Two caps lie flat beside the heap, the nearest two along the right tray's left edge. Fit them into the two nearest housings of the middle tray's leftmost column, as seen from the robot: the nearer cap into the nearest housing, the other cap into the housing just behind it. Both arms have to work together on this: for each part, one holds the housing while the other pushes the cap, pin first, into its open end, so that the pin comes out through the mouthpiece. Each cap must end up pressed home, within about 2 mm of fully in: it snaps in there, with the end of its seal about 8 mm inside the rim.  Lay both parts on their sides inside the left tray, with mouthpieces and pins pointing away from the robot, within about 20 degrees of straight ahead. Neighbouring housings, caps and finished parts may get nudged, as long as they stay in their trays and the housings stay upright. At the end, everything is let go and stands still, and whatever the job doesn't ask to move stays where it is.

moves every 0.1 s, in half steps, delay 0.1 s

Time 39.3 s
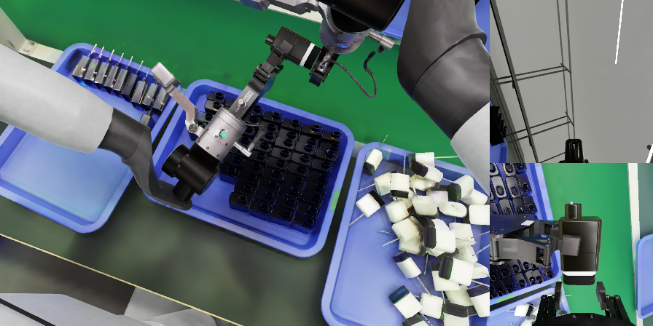C570 R535631341509594534549466581045e563556248 L520629349560468573492406466023e421598311

hold
R500504500508494514460
R498504501516488528460
R502506499518488534466
R500506500518488534485
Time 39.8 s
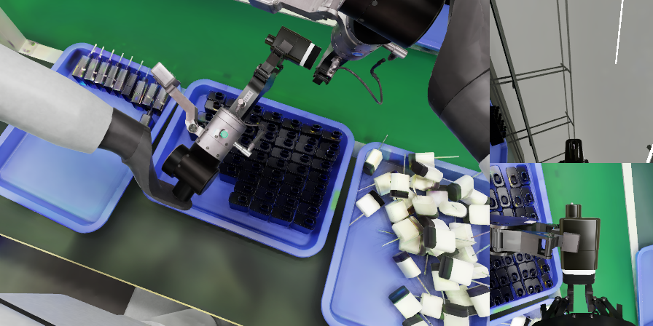C570 R534631342495591541548466581008e569560243 L520629349560468573492406466023e421598311

R500506500518488534500
R500506500518488534500
R500508500518488534500
R502508499519488535500
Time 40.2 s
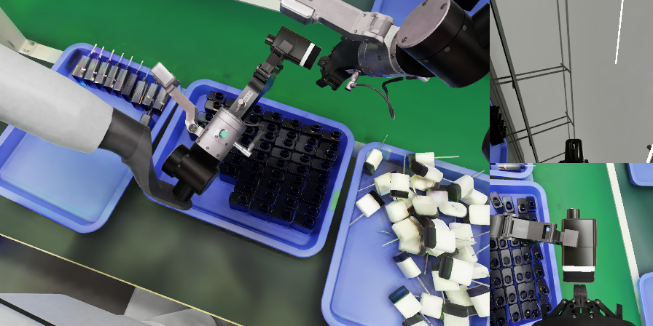C570 R534631342467578553548466581000e579569233 L520629349560468573492406466023e421598311

R502506499513492525500
R503506503508496514500
R492500508505498507500
R491500510
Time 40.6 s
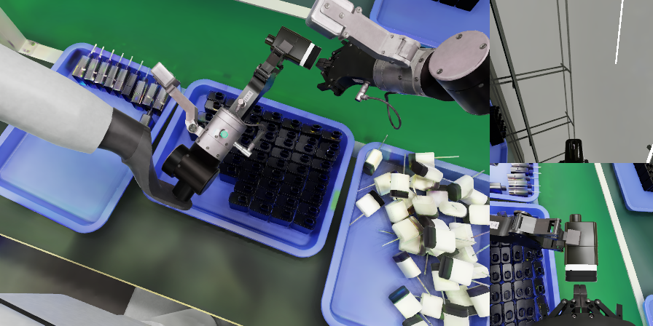C570 R533632342455570556548466581000e582574229 L520629349560468573492406466023e421598311

R489498509
R489498509501500502500
R490498508
R490498508
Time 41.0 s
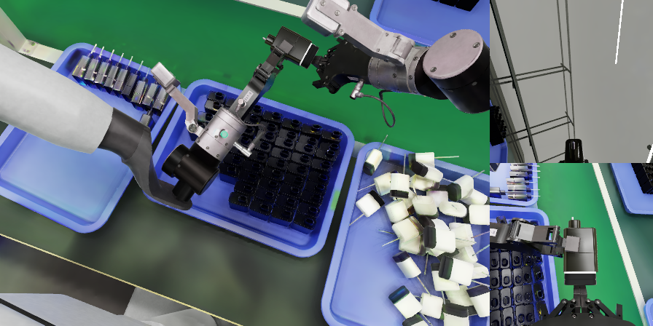C570 R531632344454569556548466581000e581575230 L520629349560468573492406466023e421598311

R490498506
R492500506
R492500506
R492500506
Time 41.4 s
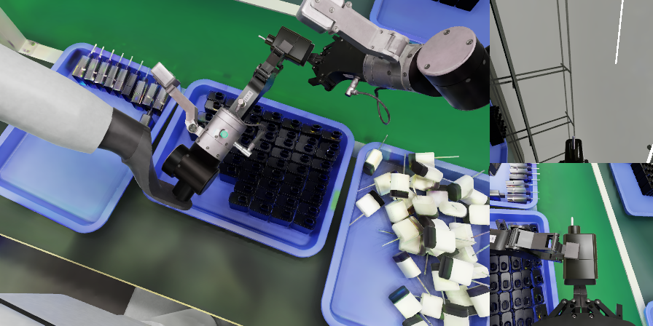C570 R529632345454569556548466581000e581574232 L520629349560468573492406466023e421598311

R492498508
R494498507
R494498507501500502500
R494500507
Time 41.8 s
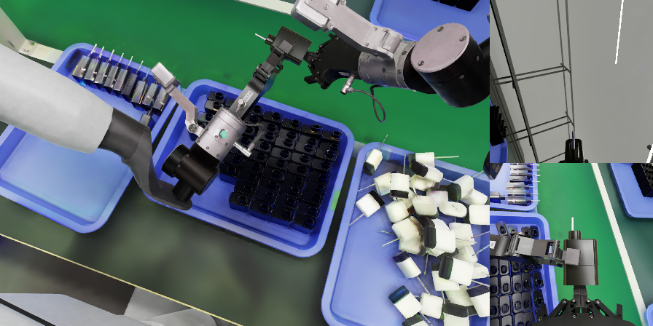C570 R528632345454569556548466581000e580574233 L520629349560468573492406466023e421598311

R492500508
R492498506
R492498506
R493498505
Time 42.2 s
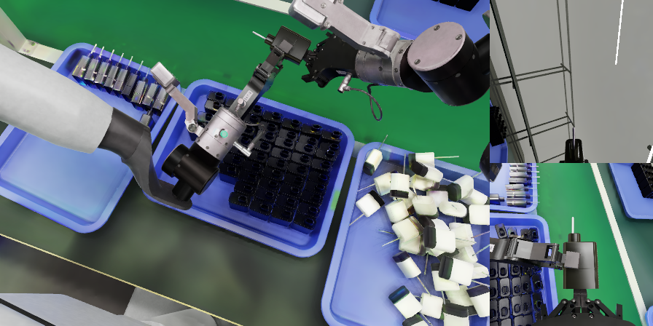C570 R527632346454568556549466581000e580574233 L519629349560468573492406466023e421598311

R495498504
hold
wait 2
R504500498 L490500506495500498490
R511500495 L480500515490498496490
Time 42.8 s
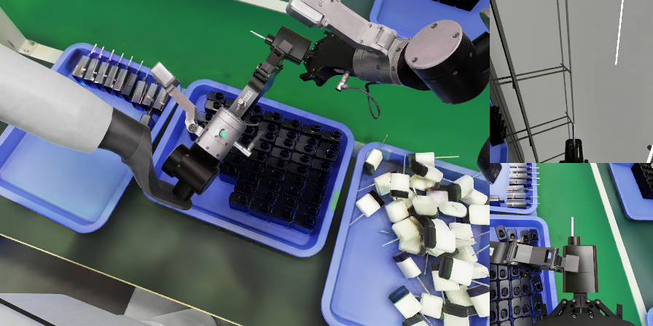C570 R526631347454568556549466581000e580575233 L519629349561469573492406467023e420598311

R514502492 L474498521484498493490
R513502490 L473498520484498493490
R513502490 L473498520484498493490
R510502494 L484498513491498495490
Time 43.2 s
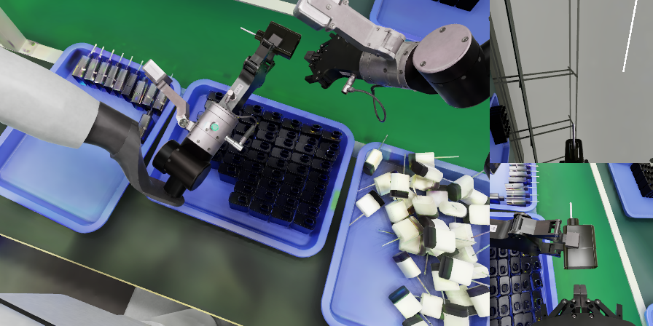C570 R529632345454568557549466581000e581575232 L514629352559475577488403477023e416596312

R510504494 L485498515484496493490
R511504491499498498500 L480502519474496489490
R510504492 L482500518478498489490
R510504492498498496500 L482500518478496489490
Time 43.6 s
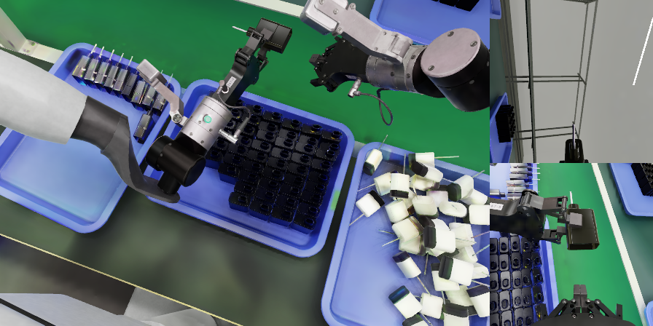C570 R531632344454569556548466581000e581575231 L511629355556482581483402489023e411595312

R511506489496496495500 L480502519473494487490
R510504492 L483498516478496489490
R510504494498498496500 L481498517478494488490
R511508491498498494500 L475502519474492485490e464518497
